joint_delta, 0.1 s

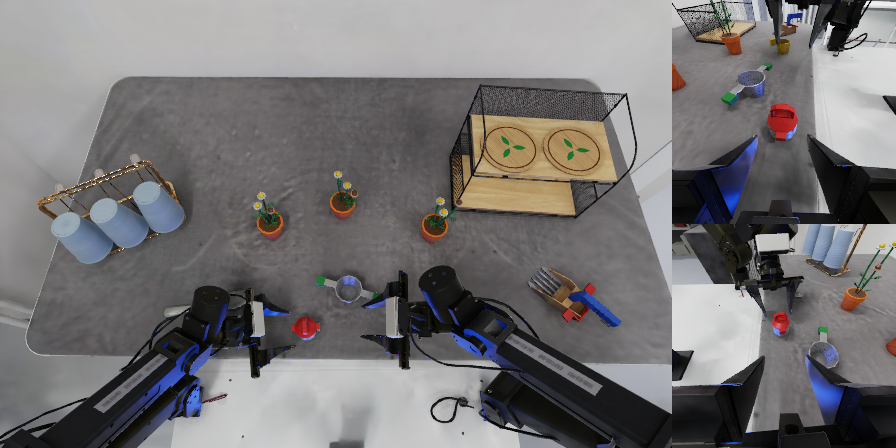R joints 42 59 26 -10 -34 -31, 142 -52 103, 4 81 -58, 100 -5 -1, 52. L joints -25 52 7 -3 44 39, 133 111 42, 14 -82 -55, -98 -17 1, 65. Camera -7 2 887, 41 1 -91, 1 -100 -1

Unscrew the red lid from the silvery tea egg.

R500500500500500500499 L436568482637444429499
